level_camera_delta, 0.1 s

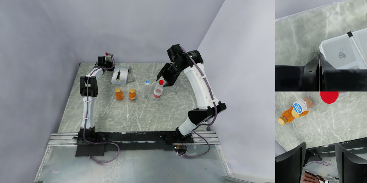R 159 555 408, -18 94 30, 80 32 -50, 49. L -216 836 786, 43 51 74, 90 -21 -38, 0. Camera 855, 2 85 52, 100 -2 0

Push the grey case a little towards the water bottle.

R500500500500500500501 L521503494496508498500
